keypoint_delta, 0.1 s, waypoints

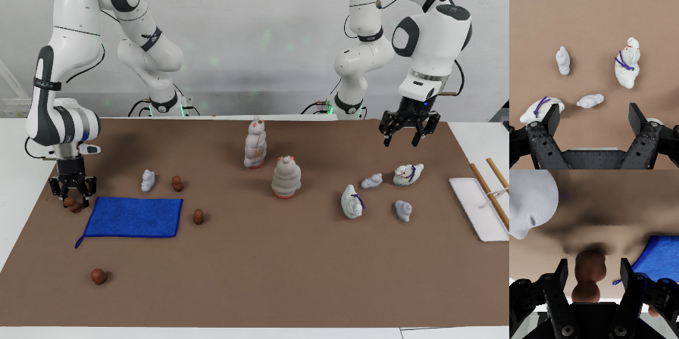R -584 855 478, 0 76 -65, 100 1 1, 63. L 428 614 549, 0 97 -25, -100 0 -1, 79. Camera 875, 1 80 60, 100 -2 0

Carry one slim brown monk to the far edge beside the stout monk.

R501502497496496495505495495 L500500501504500498495500498
